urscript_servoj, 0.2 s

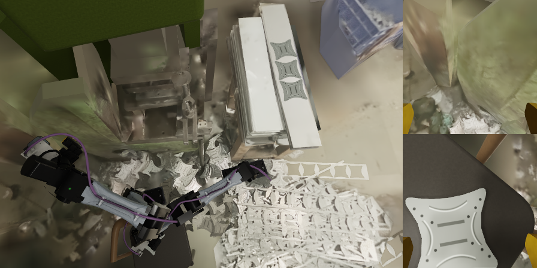R joints 105 179 126 -6 -8 -23, -184 326 456, -28 46 -84, 77 63 9, 93. L joints 50 51 66 -46 16 10, 211 433 1016, 73 45 -50, 52 -85 -1, 93. Camera -92 -11 1748, 30 -8 -95, -26 -97 0
servoj([1.8411, 3.1217, 2.2066, -0.1036, -0.1434, -0.4095]) # right
rq_move(1) # right
servoj([0.8775, 0.8948, 1.1485, -0.8055, 0.2748, 0.1764]) # left
rq_move(0) # left

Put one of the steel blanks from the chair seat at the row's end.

servoj([1.8148, 3.2426, 2.3159, -0.0944, -0.2803, -0.4400]) # right
rq_move(0) # right
